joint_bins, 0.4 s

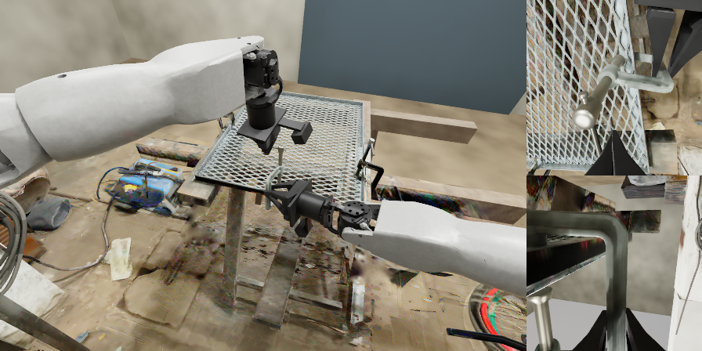R joints -61 -47 87 108 114 -1 6, 588 51 861, 55 82 -19, -83 56 0, 14. L joints 92 38 -90 -94 1 29 81, 638 62 952, 16 -8 -98, -87 45 -18, 0. Torso joints -450. Base. Camera 155 61 1333, 72 1 -69, 1 -100 0

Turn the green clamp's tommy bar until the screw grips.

128 128 128 128 127 128 129 0 127 99 128 159 126 129 128 0 128 128 128 129
